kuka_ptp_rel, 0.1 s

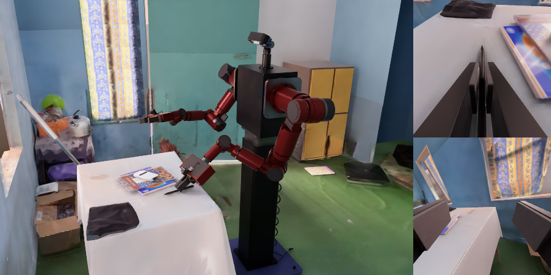R joints 122 -78 62 75 -115 7 -26, 574 -253 153, 88 47 6, 47 -85 -25, 78. L joints -93 -109 129 -102 52 75 -43, 544 298 22, 80 17 -57, 21 -98 0, 7. Camera 901 1617 740, -32 -88 -34, -94 34 0

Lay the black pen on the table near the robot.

R: GRIP(78.0)
L: PTP_REL {A1 -0.29, A2 -0.17, A3 0.14, A4 -0.66, A5 -0.14, A6 0.80, A7 0.65}
L: GRIP(0.0)
